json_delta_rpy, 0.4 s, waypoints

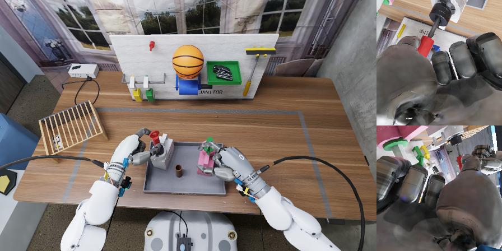R 425 -32 197, 21 84 -50, -95 6 -29, 47, tips -61 -131 236, -57 -187 238, -27 -138 139, -6 -140 136, 14 -147 129. L 483 123 202, 39 -67 -63, 86 52 -2, 20, tips -58 141 236, -58 171 237, -27 136 142, -7 138 139, 12 145 130. Camera 152 3 853, 52 1 -85, 2 -100 -1

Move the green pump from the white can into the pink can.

{"right": {"position": {"x": 0.1, "y": 0.2, "z": -0.3}, "rotation": {"roll": -0.4, "pitch": -0.1, "yaw": -0.4}, "grip": 0.52, "thumb": {"thumb_x": 0.4, "thumb_y": -0.9, "thumb_z": -0.1}, "index": {"index_x": 0.1, "index_y": 0.2, "index_z": 0.0}}, "left": {"position": {"x": 0.9, "y": 2.8, "z": -11.1}, "rotation": {"roll": 0.2, "pitch": 0.1, "yaw": 0.1}, "grip": 0.00, "thumb": {"thumb_x": 0.0, "thumb_y": -0.1, "thumb_z": 0.0}}}
